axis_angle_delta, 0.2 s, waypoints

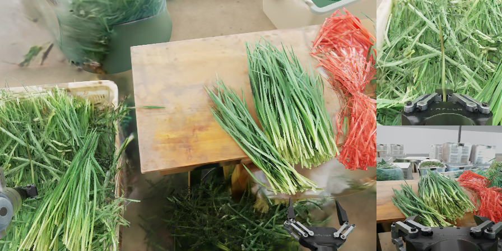R 416 -213 113, 95 15 -29, 16 -99 2, 104. L 351 547 -100, 46 21 -87, 42 -91 0, 6. Camera 125 20 913, 46 10 -88, 21 -98 0

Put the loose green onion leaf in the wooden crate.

left position: 0.1 -0.2 0.2; gripper: 3.1
